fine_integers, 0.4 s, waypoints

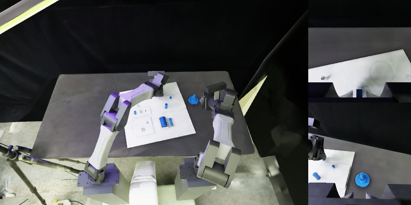R 325 -311 140, 87 23 -43, 26 -97 0, 26. L 469 -68 35, 71 -4 -71, -6 -100 0, 28. Camera -196 -26 926, 56 -2 -83, -6 -100 -2
32460,-31069,13974,-25196,-3319,-15996,2630,46863,-6784,3544,28808,-862,11921,2788

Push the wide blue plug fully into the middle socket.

32459,-31071,13978,-25192,-3312,-15996,2642,46755,-6681,3958,28761,-811,11970,0
